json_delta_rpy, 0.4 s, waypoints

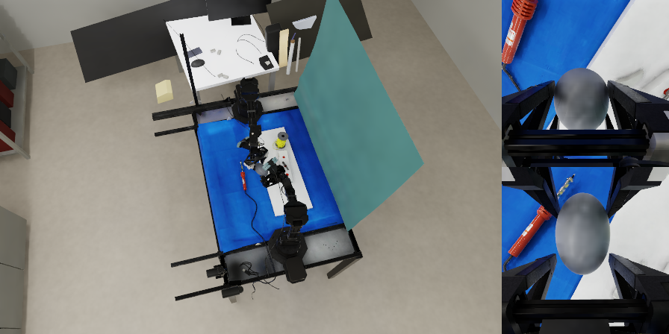R -19 -57 114, -35 65 -67, 88 48 0, 60. L -52 4 117, 7 -13 -99, 88 47 0, 56. Camera -306 -850 1864, 11 44 -89, 97 -24 0

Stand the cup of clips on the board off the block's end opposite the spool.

{"right": {"position": {"x": -2.8, "y": 7.4, "z": 0.9}, "rotation": {"roll": 0.1, "pitch": 0.0, "yaw": 0.0}, "grip": 0.93}, "left": {"position": {"x": -0.1, "y": 0.0, "z": 0.0}, "rotation": {"roll": 0.1, "pitch": 0.1, "yaw": -0.1}, "grip": 0.25}}
